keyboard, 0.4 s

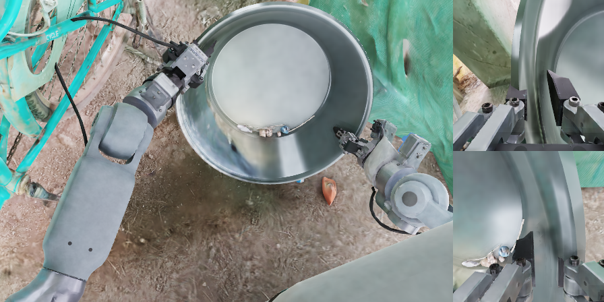R 260 1025 349, -29 68 67, 84 51 -16, 15. L -34 862 491, 49 35 80, 71 36 -60, 18. Camera 1195, 0 96 28, 100 0 0

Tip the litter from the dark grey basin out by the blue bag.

R> d33 f13 w69 i12 e2 x15 L> d35 r12 w40 i12 e2 x18
